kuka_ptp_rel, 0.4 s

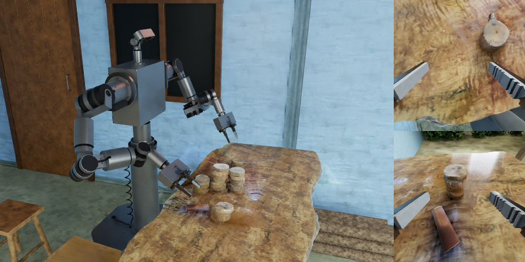R joints 116 -53 23 107 -22 -69 -94, 477 -431 125, 86 -12 -50, -14 -99 -1, 78. L joints -112 -86 146 -110 -1 96 -40, 475 237 117, 48 -16 -86, -31 -95 0, 78. Camera 946 -1678 880, -32 88 -34, 94 34 0

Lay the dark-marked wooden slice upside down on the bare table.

R: PTP_REL {A1 0.78, A2 -7.63, A3 -2.67, A4 -25.68, A5 -25.54, A6 10.02, A7 22.70}
